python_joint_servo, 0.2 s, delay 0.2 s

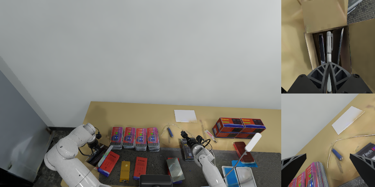R joints -106 -40 97 -120 105 18 -37, 478 -289 221, 84 15 -51, -26 -72 -64, 89. L joints -37 -44 84 -87 -92 36 -32, 382 394 134, -5 -8 -100, -56 -82 10, 6. Camera -74 69 1292, 68 0 -74, 3 -100 2
right.servo_j([-1.856, -0.704, 1.694, -2.095, 1.841, 0.319, -0.654])
right.gripper.move(0.089)
left.servo_j([-0.654, -0.774, 1.461, -1.514, -1.601, 0.622, -0.560])
left.gripper.move(0.006)

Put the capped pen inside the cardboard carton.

right.gripper.move(0.090)
left.servo_j([-0.496, -0.796, 1.402, -1.450, -1.637, 0.573, -0.509])
left.gripper.move(0.000)
